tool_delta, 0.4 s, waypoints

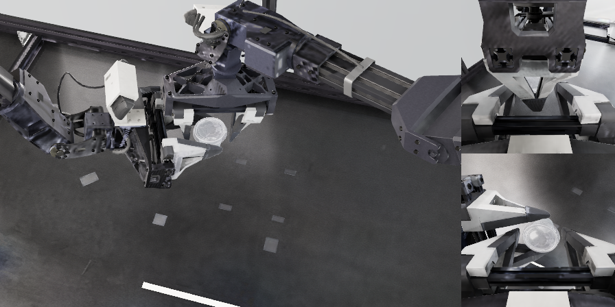R -30 812 641, -17 98 -5, 97 17 16, 59. L -29 811 641, 96 22 18, 19 0 -98, 49. Camera 924, 0 80 60, 100 0 0

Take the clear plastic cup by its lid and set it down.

R497508447500500500501 L494495487500501500497
